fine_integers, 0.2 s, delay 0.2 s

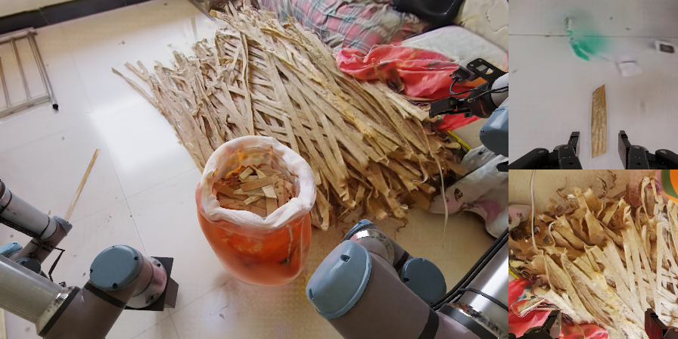R 379 -442 745, 51 1 -86, -4 100 -1, 88. L -68 793 40, -48 -31 -82, -55 84 0, 44. Camera -150 50 1265, 53 0 -85, 5 -100 2
37894,-44238,74464,-541,26083,-38,8755,-6810,79327,4012,7299,-24411,2250,4428

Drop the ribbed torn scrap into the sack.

37895,-44239,74468,-540,26083,-38,8760,-7116,79371,4112,7294,-24396,2298,4406
